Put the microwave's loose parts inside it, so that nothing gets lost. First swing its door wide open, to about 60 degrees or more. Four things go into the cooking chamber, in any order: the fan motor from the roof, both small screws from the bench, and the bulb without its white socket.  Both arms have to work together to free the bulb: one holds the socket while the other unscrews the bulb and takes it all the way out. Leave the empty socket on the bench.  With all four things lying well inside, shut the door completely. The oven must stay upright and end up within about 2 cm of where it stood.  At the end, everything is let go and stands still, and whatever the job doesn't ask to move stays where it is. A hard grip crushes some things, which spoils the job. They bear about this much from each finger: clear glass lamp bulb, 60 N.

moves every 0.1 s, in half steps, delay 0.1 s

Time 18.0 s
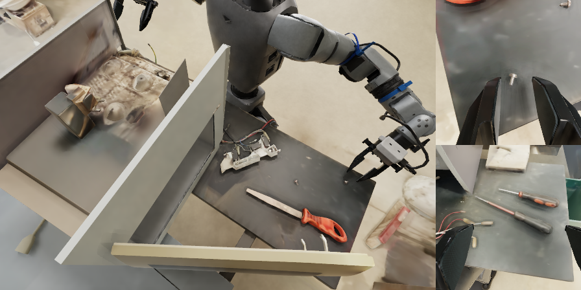C562 R434612400462557427412500547082e485607444 L581637299436566461443493581026e583600356

hold
hold
L492510494504510492500
L484518487510518484500
L481530487513520481500
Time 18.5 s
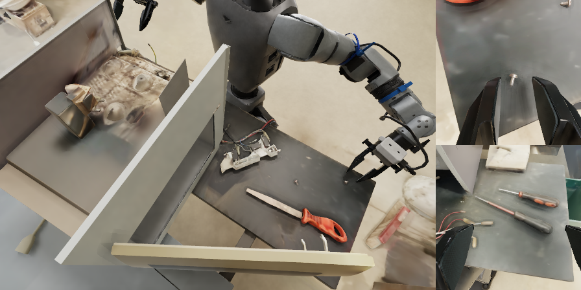C562 R434612400462557427412500547082e485607444 L581637298436567463444493583026e583600355

L485536492510514484500
L492530496506508492500
L497522500503504495500e501492489
L500512500502502496473e504490492
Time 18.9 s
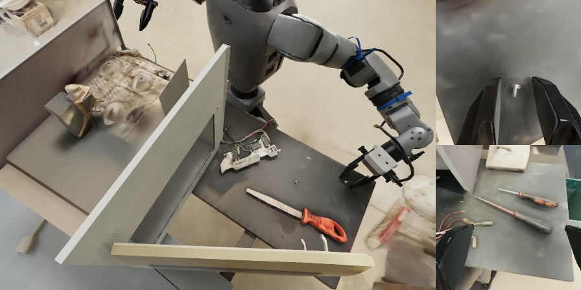C562 R434612400462557427412500547082e485607444 L578642296439573471450493586026e582600352

L497504500500502500473
L496502498500500503486
L499500498500500500494
L497500497500500500494
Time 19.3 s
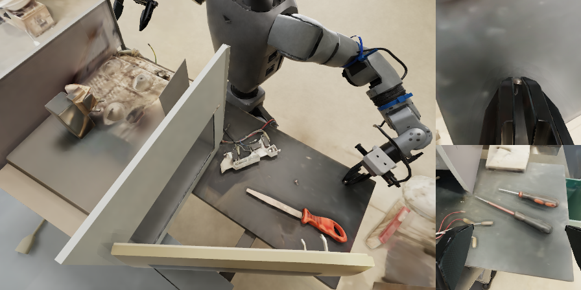C562 R434612400462557427412500547082e485607444 L578643296439574471451493587007e583599351

L497500500500500500494
hold
hold
hold
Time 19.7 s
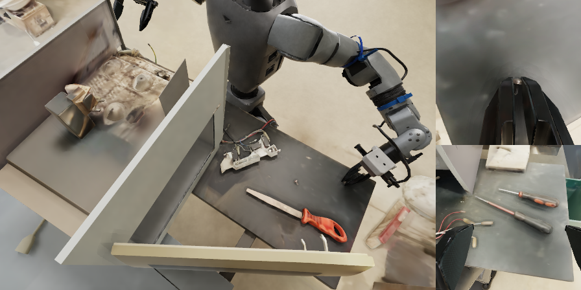C562 R434612400462557427412500547082e485607444 L578643296439574472451493587007e583598351

hold
L482476500500504503494
L462450498499506506494
L416434492497512515494
L380436488495514525494
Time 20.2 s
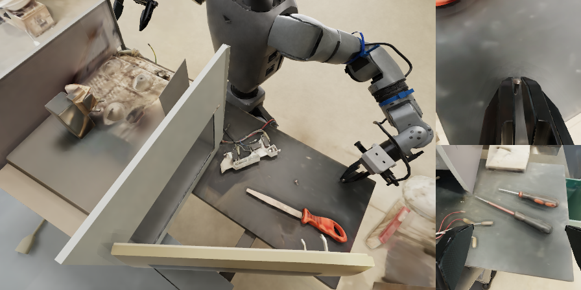C562 R434612400462557427412500547082e485607444 L574638296438574474453492588007e584596353

L356446490493518532494
L353454492493520535494
L351460493492520540494
L351466496492522543494
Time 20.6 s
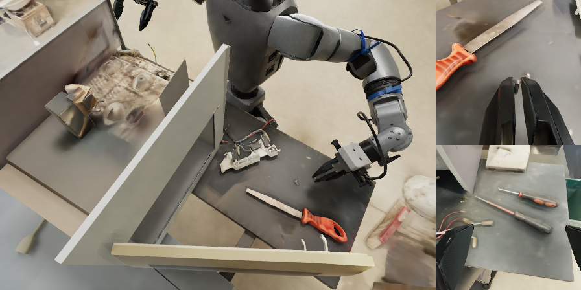C562 R434612400462557427412500547082e485607444 L551630294423560478465488593007e584597353

L350464497488522551494
L351464499486524556494
L352466501486524561494
L354470502484524562494
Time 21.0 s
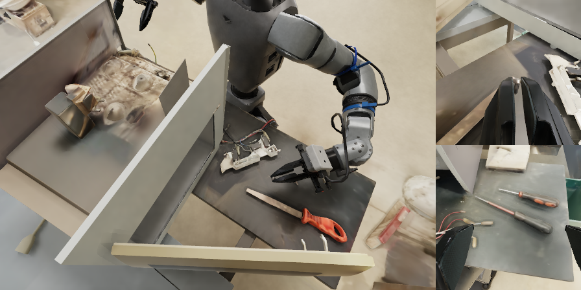C562 R434612400462557427412500547082e485607444 L526623293406532486481487597007e578607347

L356480502485520551494
L355492504487520537494
L353508505489518509494
L353522505493516488494
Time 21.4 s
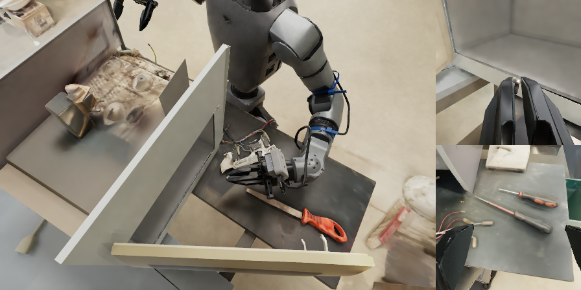C562 R434612400462557427412500547082e485607444 L501619292400501495495492600007e565619339

L355536506498512463494
L355542504499510449494
L363544504501508448494
L373542507501506455494
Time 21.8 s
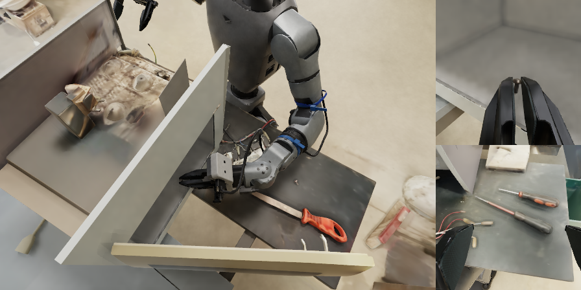C562 R434612400462557427412500547082e485607444 L475623292402519502501493600007e551620327

L400536505502502467494
L419526505501502479494
L453512503497502490494
L474500500
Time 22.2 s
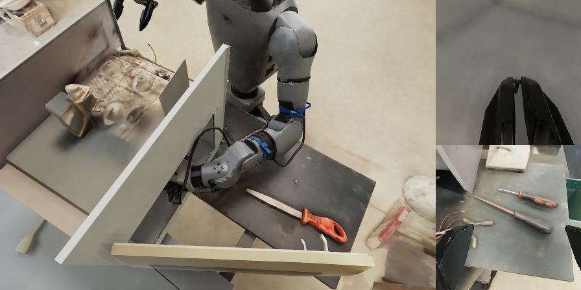C562 R434612400462557427412500547082e485607444 L458629292407536505501490599007e538618320

L488492502494502499494
L490492503
L490492503
L490490503
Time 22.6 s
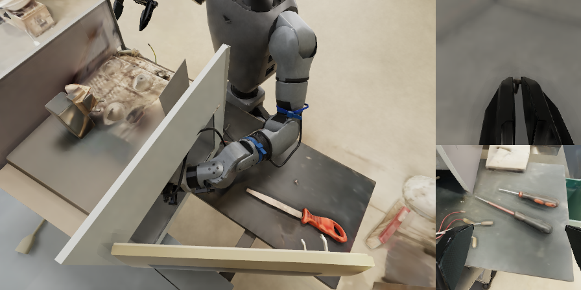C562 R434612400462557427412500547082e485607444 L457630292407537504501491600007e536618320

L493492504
L494492502
L496492501
L496492501
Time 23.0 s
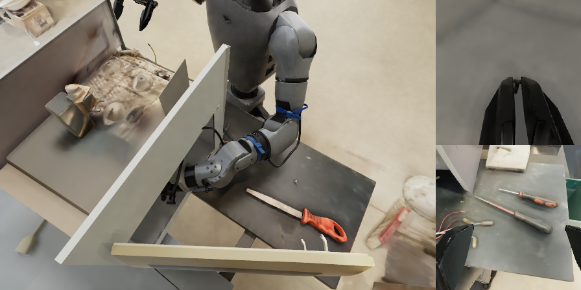C562 R434612400462557427412500547082e485607444 L456630292408538504501492600007e535617320

L497492500
L499494498
L499496498
L499496498
L499496498
hold
